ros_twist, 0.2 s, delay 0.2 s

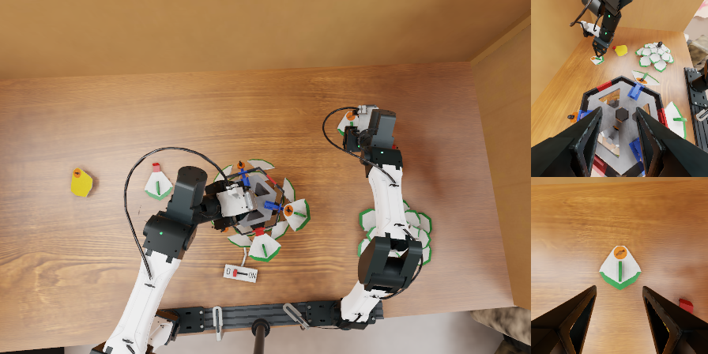R 522 -320 74, 49 -1 -87, -3 -100 -1, 60. L 328 2 257, 19 -76 -62, -97 -23 -2, 44. Camera 271 -28 1115, 12 -2 -99, -4 -100 1

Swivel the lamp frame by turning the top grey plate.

right_twist: {linear: {x: 0.000, y: 0.000, z: 0.000}, angular: {x: 0.00, y: 0.00, z: 0.00}}
right_gripper: {position: 0.060}
left_twist: {linear: {x: -0.003, y: -0.005, z: -0.013}, angular: {x: 0.00, y: 0.00, z: 0.00}}
left_gripper: {position: 0.030}
